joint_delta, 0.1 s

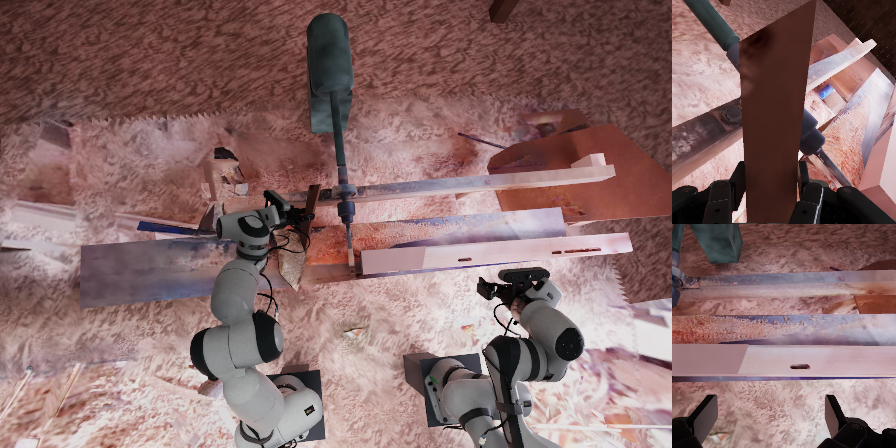R joints -7 -64 -5 -160 0 123 -10, 342 -359 396, 47 0 -88, -1 -100 0, 90. L joints 22 35 -19 -111 -65 129 92, 642 172 105, 20 -81 -55, -64 -53 55, 46. Camera 320 181 1585, 18 -7 -98, -9 -99 6

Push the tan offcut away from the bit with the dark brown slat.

L437442553460619580377460
